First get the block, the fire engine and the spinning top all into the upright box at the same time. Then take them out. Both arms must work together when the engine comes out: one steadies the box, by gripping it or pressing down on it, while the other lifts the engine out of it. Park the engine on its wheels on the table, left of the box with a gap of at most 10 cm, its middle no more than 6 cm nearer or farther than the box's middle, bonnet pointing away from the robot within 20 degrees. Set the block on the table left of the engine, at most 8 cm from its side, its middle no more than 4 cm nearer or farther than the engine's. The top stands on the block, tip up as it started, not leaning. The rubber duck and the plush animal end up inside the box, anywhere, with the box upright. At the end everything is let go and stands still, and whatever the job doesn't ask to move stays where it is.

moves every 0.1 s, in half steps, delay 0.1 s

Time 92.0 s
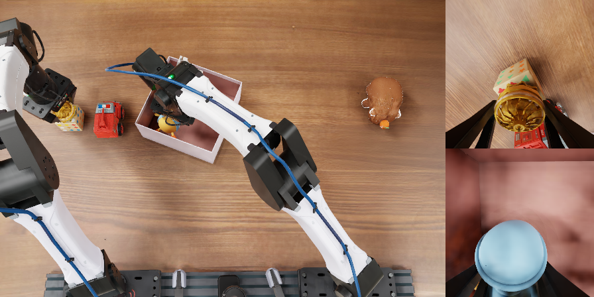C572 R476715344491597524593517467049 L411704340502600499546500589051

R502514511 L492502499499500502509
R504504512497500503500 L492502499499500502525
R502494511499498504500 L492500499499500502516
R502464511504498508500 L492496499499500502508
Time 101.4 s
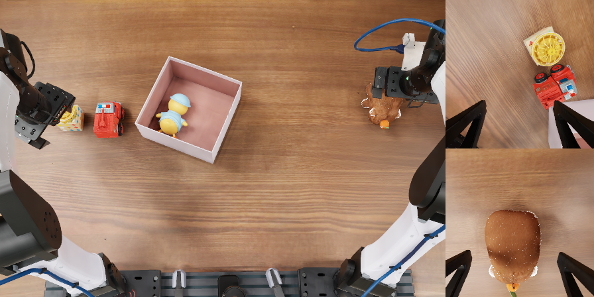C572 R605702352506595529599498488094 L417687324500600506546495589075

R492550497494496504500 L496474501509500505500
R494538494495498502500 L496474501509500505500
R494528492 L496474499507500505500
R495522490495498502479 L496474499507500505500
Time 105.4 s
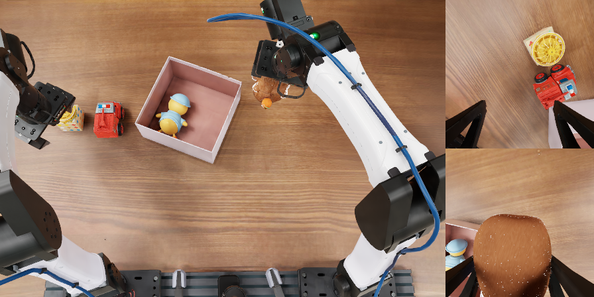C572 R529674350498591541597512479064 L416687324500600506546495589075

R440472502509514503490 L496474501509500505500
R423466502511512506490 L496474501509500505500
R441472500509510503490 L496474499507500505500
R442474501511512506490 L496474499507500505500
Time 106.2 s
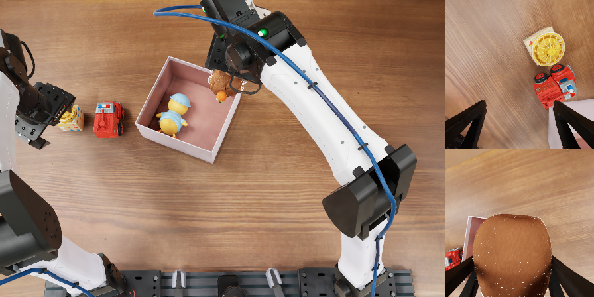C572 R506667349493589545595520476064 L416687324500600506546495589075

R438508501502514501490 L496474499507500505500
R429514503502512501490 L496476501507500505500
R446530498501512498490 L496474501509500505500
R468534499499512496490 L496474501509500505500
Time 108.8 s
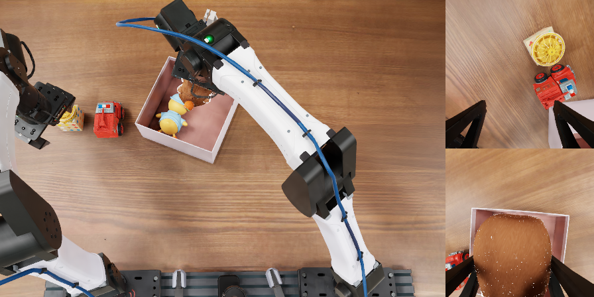C572 R494680350497592538594516469064 L416687324500600506546495589075

R499508496502502494490 L496474501507500505500
R499508496502502494490 L496476499507500505500
R499508496502502494490 L496474501509500505500
R499508496502502494490 L496474501507500505500
R499508496502504494490 L496474499507500505500
R499508496502502494490 L496476501507500505500
R499506496 L496474501507500505500
R501506496 L496474501507500505500
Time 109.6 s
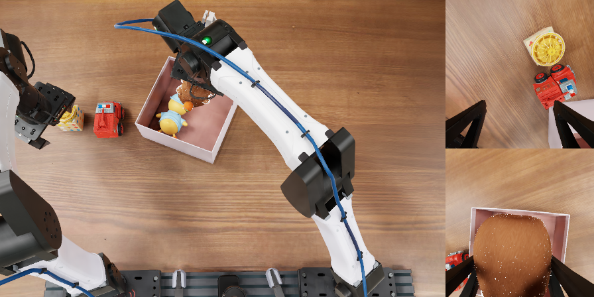C572 R493680349498592538594515469064 L416687324500600506546495589075

R503506499 L496474501509500505500
R503506497 L496474501509500505500
R501506496 L496476499507500505500
R501506496 L496476499507500505500
R503506497 L496474501507500505500
R508516494499504496490 L496474501507500505500
R516526491498504493490 L496474501509500505500
R519552490494504492490 L496474501507500505500
R518562491493506491490 L496474499507500505500
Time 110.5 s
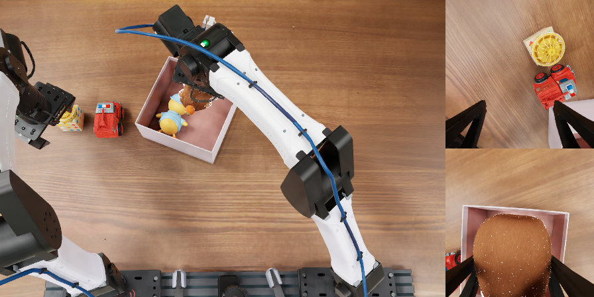C572 R495686348501594535594511468064 L416687324500600506546495589075

R515544493494506492490 L496474501509500505500
R511550498494506492490 L496474501509500505500
R510572501491506490490 L496476501507500505500
R510580501489504490490 L496474499507500505500
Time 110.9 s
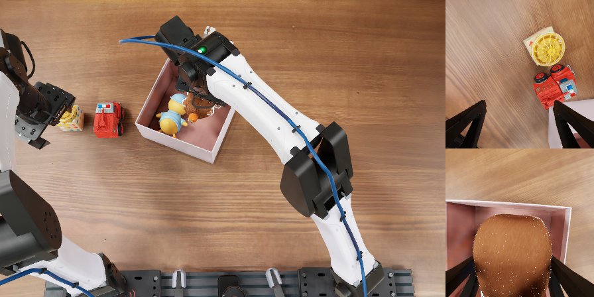C572 R495692347504595532594508467064 L416687324500600506546495589075

R511586500488504487490 L496474501507500505500
R509582499489506490490 L496474501509500505500
R508560501492506493490 L496474501509500505500
R508540503496504494490 L496476499507500505500
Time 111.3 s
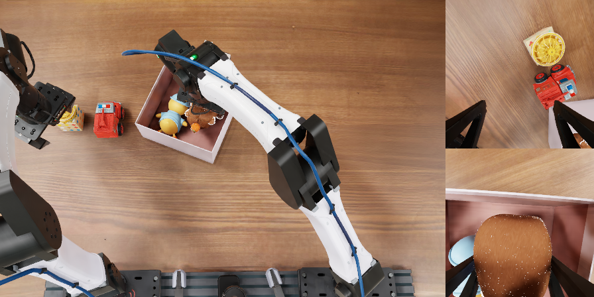C572 R496707346511596524594498466064 L416687324500600506546495589075

R505516504499504497519 L496474499507500505500
R502504505502504501519 L496474501507500505500
R502504505502504501516 L496474501509500505500
R504504506 L496474501509500505500
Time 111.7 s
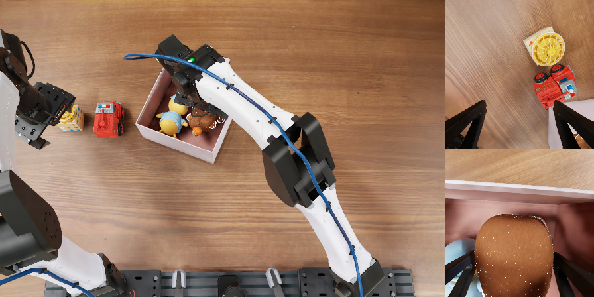C572 R496709346512597523594497466082 L416687324500600506546495589075

R504496506 L496474499507500505500
R504488506504502501500 L496476499507500505500
R502454505509502505500 L496474501509500505500
R502422505514502509500 L496474501509500505500
R505382504521500514500 L496474499507500505500
R508346501525500519500 L496476499507500505500
R525356477515500518500 L496474501507500505500
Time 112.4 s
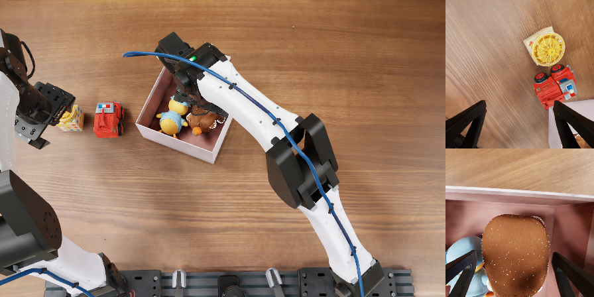C572 R496703346509596526594501465082 L416687324500600506546495589075

R542390453502500513500 L496474501507500505500
R539438450495500509500 L496474501507500505500
R542470443487498508500 L496474501509500505500
R549480434482500509500 L496474501509500505500
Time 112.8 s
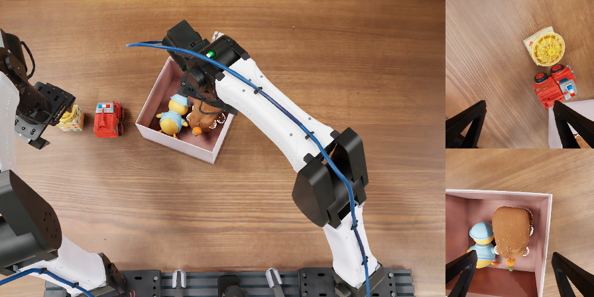C572 R501689340504596528594506466082 L416687324500600506546495588075

R555476428479500512500 L496478501507500505500
R551466429483498513500 L496482499505500504500
R544466437486498514500 L496484499505500504500
R535472444489498513500 L496484501505500504500
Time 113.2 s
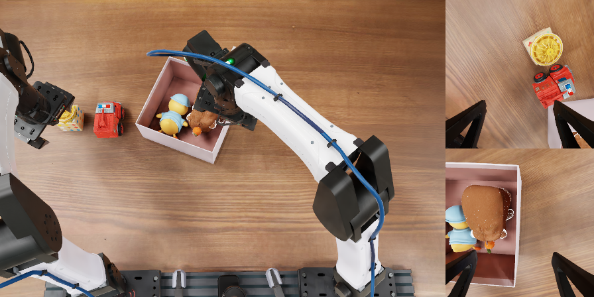C572 R509688329502599517593504464082 L416686324499600507546494588075

R529478453490498511500 L496484501505500504500
R525480460492498510500 L496484499505500504500
R521480469495498509500 L496484499505500504500
R518478472497498509500 L496484499505500504500
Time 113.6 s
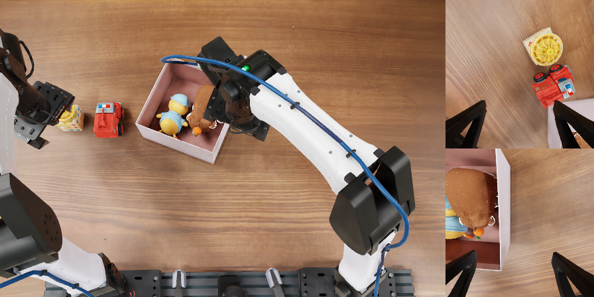C572 R512688324499599512593505464082 L416686324499600507546494588075

R517478476497498508500 L496484499505500504500
R517480476497498508500 L496484499505500504500
R517480476497498508500 L496486499
R519480475497498508500 L496492499
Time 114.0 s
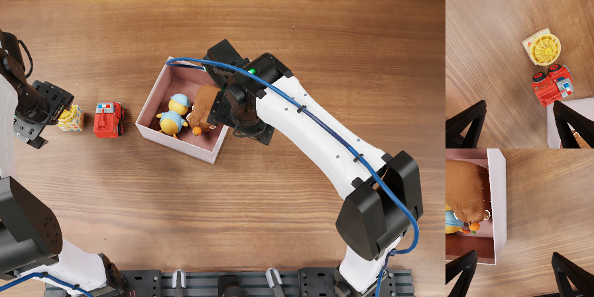C572 R514687322498600510593505464082 L416684324499600509546493588075

R516480478497498508500 L497498501
R512480483500498506500 L497500501
R510482489500498506500
R510482489
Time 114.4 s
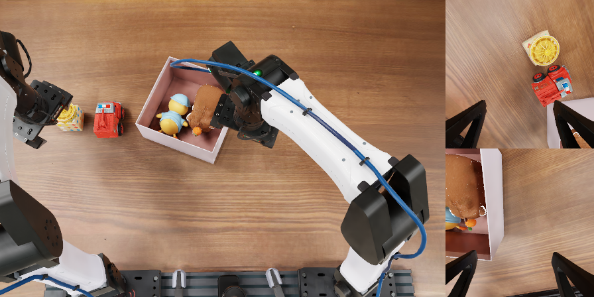C572 R515687320497600508593506464082 L416684324498600509546493588075

R510482491
R508482490
R508482490
R508482490
R508482490
R508482490
R508482490
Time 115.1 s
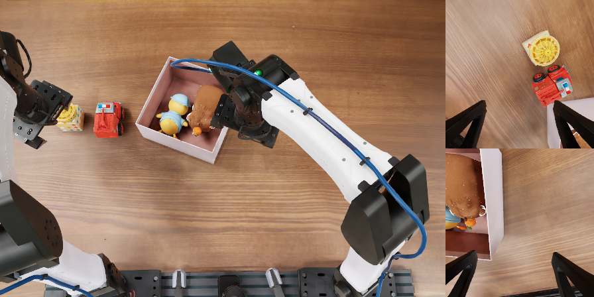C572 R515687319497600507593506465082 L416684324498600509546493588075

R506484494
R506490496
R503498497
R501502496
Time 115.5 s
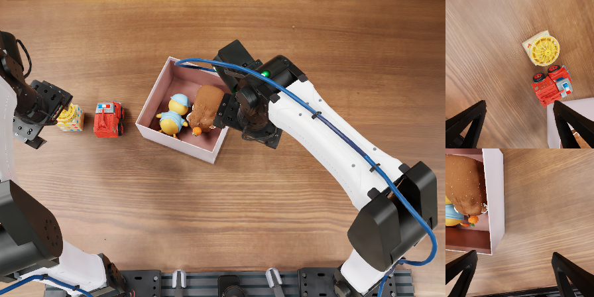C572 R516685319494599509593508465082 L416684324498600509546493588075

hold
hold
hold
hold
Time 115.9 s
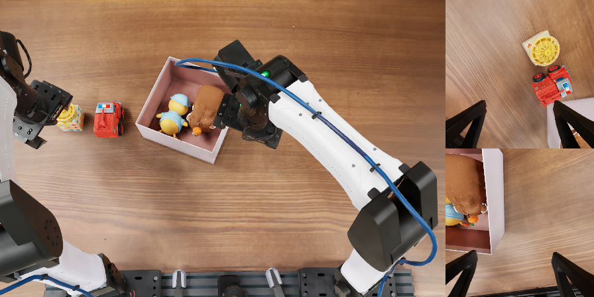C572 R516685319494599508593508465082 L416684324498600509546493588075

hold
hold
hold
hold
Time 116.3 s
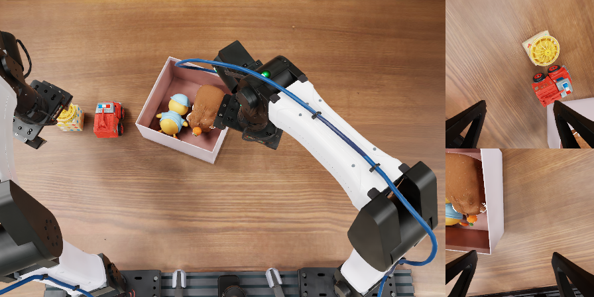C572 R516685319495600508593508465082 L416684324498600509546493588075

hold
hold
hold
hold
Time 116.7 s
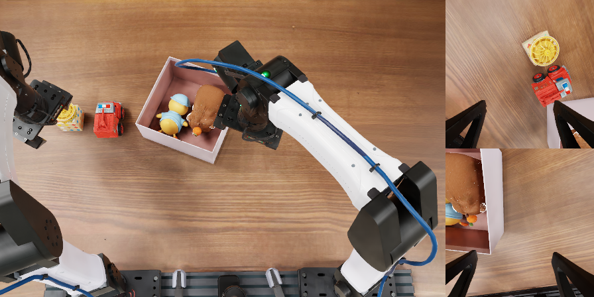C572 R516685319495600508593508465082 L416683324498600509546493588075

done
